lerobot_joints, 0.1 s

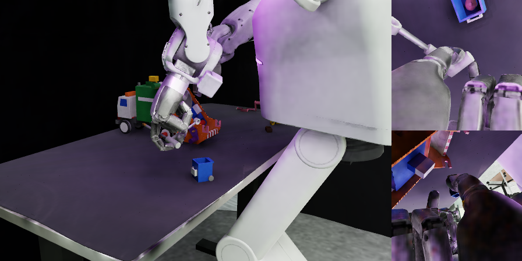R joints 111 -32 -43 95 -94 -18 26, 371 -11 153, -21 28 -94, -45 -88 -16, 20, tips -38 -80 197, -34 -106 195, -18 -75 99, 1 -78 91, 19 -87 80. L joints 140 -13 -97 133 29 -35 -9, 259 284 90, -14 -30 -94, 25 91 -33, 13, tips -40 85 193, -39 106 194, -17 75 101, 3 76 93, 21 82 84. Camera -227 922 338, 54 -80 -26, -83 -56 0
{"right_j1.pos": 110.9, "right_j2.pos": -32.0, "right_j3.pos": -43.2, "right_j4.pos": 94.7, "right_j5.pos": -94.1, "right_j6.pos": -17.8, "right_j7.pos": 25.6, "right_grip.pos": 22, "right_thumb_x.pos": -37.7, "right_thumb_y.pos": -80.3, "right_thumb_z.pos": 197.4, "right_index_x.pos": -33.9, "right_index_y.pos": -105.6, "right_index_z.pos": 195.2, "right_middle_x.pos": -17.5, "right_middle_y.pos": -74.8, "right_middle_z.pos": 99.2, "right_ring_x.pos": 1.1, "right_ring_y.pos": -78.5, "right_ring_z.pos": 90.6, "right_little_x.pos": 19.3, "right_little_y.pos": -86.8, "right_little_z.pos": 80.1, "left_j1.pos": 140.4, "left_j2.pos": -12.6, "left_j3.pos": -97.5, "left_j4.pos": 133.2, "left_j5.pos": 29.4, "left_j6.pos": -35.1, "left_j7.pos": -9.4, "left_grip.pos": 13, "left_thumb_x.pos": -39.6, "left_thumb_y.pos": 84.9, "left_thumb_z.pos": 193.2, "left_index_x.pos": -39.0, "left_index_y.pos": 105.5, "left_index_z.pos": 193.6, "left_middle_x.pos": -16.6, "left_middle_y.pos": 74.7, "left_middle_z.pos": 100.7, "left_ring_x.pos": 2.8, "left_ring_y.pos": 75.6, "left_ring_z.pos": 92.7, "left_little_x.pos": 20.6, "left_little_y.pos": 82.5, "left_little_z.pos": 84.1}

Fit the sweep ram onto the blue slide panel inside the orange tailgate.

{"right_j1.pos": 110.5, "right_j2.pos": -32.6, "right_j3.pos": -42.8, "right_j4.pos": 94.3, "right_j5.pos": -92.6, "right_j6.pos": -17.5, "right_j7.pos": 26.3, "right_grip.pos": 24, "right_thumb_x.pos": -37.7, "right_thumb_y.pos": -80.5, "right_thumb_z.pos": 197.3, "right_index_x.pos": -33.8, "right_index_y.pos": -105.4, "right_index_z.pos": 195.1, "right_middle_x.pos": -17.5, "right_middle_y.pos": -74.8, "right_middle_z.pos": 99.2, "right_ring_x.pos": 1.1, "right_ring_y.pos": -78.4, "right_ring_z.pos": 90.7, "right_little_x.pos": 19.3, "right_little_y.pos": -86.8, "right_little_z.pos": 80.0, "left_j1.pos": 141.3, "left_j2.pos": -13.1, "left_j3.pos": -97.2, "left_j4.pos": 133.6, "left_j5.pos": 29.1, "left_j6.pos": -34.6, "left_j7.pos": -8.6, "left_grip.pos": 0, "left_thumb_x.pos": -39.6, "left_thumb_y.pos": 84.9, "left_thumb_z.pos": 193.2, "left_index_x.pos": -39.0, "left_index_y.pos": 105.5, "left_index_z.pos": 193.6, "left_middle_x.pos": -16.6, "left_middle_y.pos": 74.7, "left_middle_z.pos": 100.7, "left_ring_x.pos": 2.8, "left_ring_y.pos": 75.5, "left_ring_z.pos": 92.7, "left_little_x.pos": 20.6, "left_little_y.pos": 82.5, "left_little_z.pos": 84.1}
